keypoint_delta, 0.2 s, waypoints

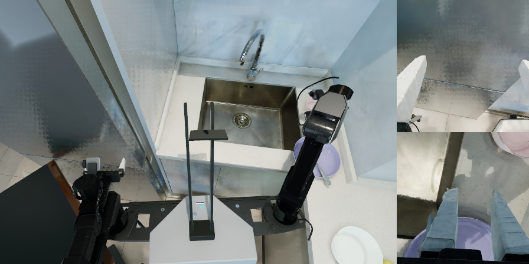R 517 815 529, 14 90 41, 98 -18 7, 34. L -327 764 305, -7 36 93, 100 5 6, 101. Camera 904, 1 87 50, 100 -1 0

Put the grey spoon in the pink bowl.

R503492435487499502495500508
